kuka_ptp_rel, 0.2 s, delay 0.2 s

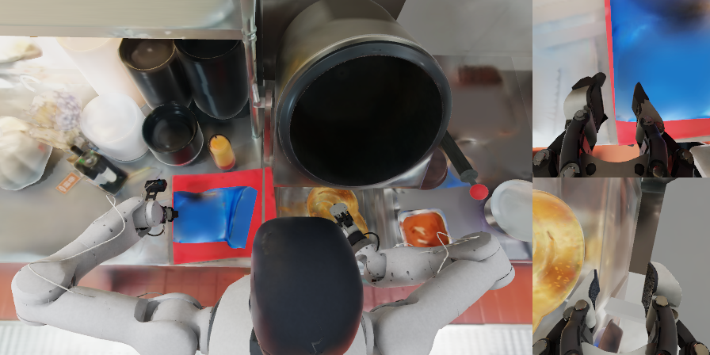R joints -167 34 106 -121 -125 45 51, 366 -195 90, 85 46 -28, 23 16 96, 49. L joints 131 14 -104 -111 -24 22 -31, 342 394 55, 23 -7 -97, 8 -99 9, 28. Camera 74 49 1256, 33 0 -94, 2 -100 1

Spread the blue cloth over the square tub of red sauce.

R: PTP_REL {A1 -0.04, A2 2.19, A3 -0.07, A4 0.68, A5 -0.85, A6 -0.09, A7 -2.55}
R: GRIP(42.0)
L: GRIP(27.7)
